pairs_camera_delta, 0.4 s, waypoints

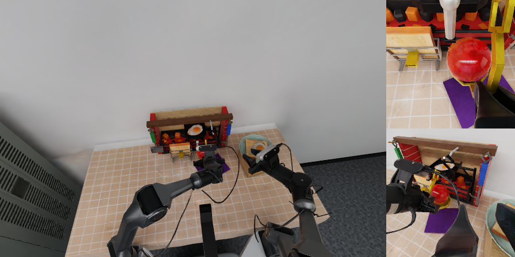R 240 110 783, -53 -36 77, 82 -44 36, 42. L 70 148 919, -4 -9 99, 100 -8 3, 7. Camera 939, -3 -65 -76

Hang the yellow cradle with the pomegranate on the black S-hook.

R: position x=+0 y=+0 z=+0 grip=-1 | L: position x=+2 y=+1 z=+5 rotation rx=-0.1 ry=+0.4 rz=+0.3 grip=-7
